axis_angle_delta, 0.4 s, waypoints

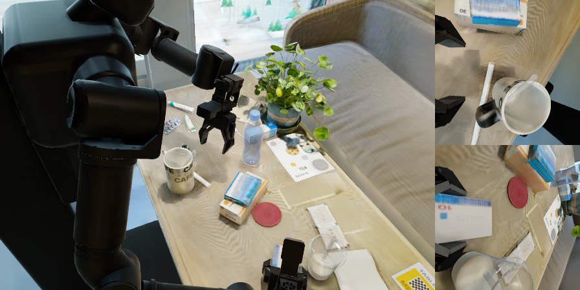R 316 -365 21, 48 60 -65, 78 -63 0, 71. L 289 44 112, -33 -22 -92, -57 82 1, 74. Camera -25 -693 899, 29 66 -70, 91 -40 0

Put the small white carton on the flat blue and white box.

right position: -0.1 0.1 0.5; rotation: -0.67 0.73 0.13 0.1; gripper: 6.2
left position: -2.4 12.8 -2.1; rotation: -0.25 0.59 -0.77 3.4; gripper: 7.1
